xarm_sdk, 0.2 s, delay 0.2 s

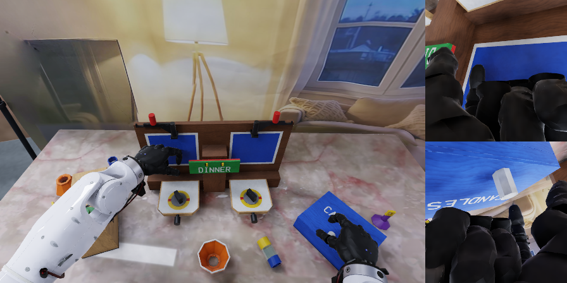R 385 -320 102, 69 53 -49, -61 79 0, 33, tips -18 -128 181, -15 -174 184, -18 -134 104, -4 -136 98, 14 -135 95. L 535 110 168, 5 -87 -49, 100 5 0, 23, tips 12 137 194, 12 171 182, 1 131 108, 14 131 99, 30 132 94. Camera 84 -9 723, 71 2 -70, 3 -100 0
right.set_servo_cartesian([384.6, -320.0, 102.2, -179.9, 60.4, -142.4])
right.set_gripper_position(292)
right.move_thumb(-18.5, -128.0, 180.6)
right.move_index(-15.2, -173.6, 183.7)
right.move_middle(-17.9, -134.0, 104.1)
right.move_ring(-4.0, -136.0, 97.9)
right.move_little(13.6, -134.6, 95.1)
left.set_servo_cartesian([535.4, 110.3, 167.7, 179.7, 60.5, 92.7])
left.set_gripper_position(209)
left.move_thumb(11.6, 136.7, 193.5)
left.move_index(11.5, 170.5, 181.7)
left.move_middle(0.8, 130.6, 108.2)
left.move_ring(13.9, 130.9, 98.7)
left.move_little(30.2, 131.5, 93.9)

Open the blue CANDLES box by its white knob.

right.set_servo_cartesian([380.4, -328.6, 88.4, -180.1, 60.1, -142.6])
right.set_gripper_position(316)
right.move_thumb(-18.4, -128.0, 180.7)
right.move_index(-15.0, -173.4, 183.6)
left.set_servo_cartesian([535.4, 110.2, 167.8, 179.5, 60.5, 92.6])
left.set_gripper_position(227)
left.move_thumb(11.9, 136.5, 193.5)
left.move_index(11.6, 170.3, 181.5)
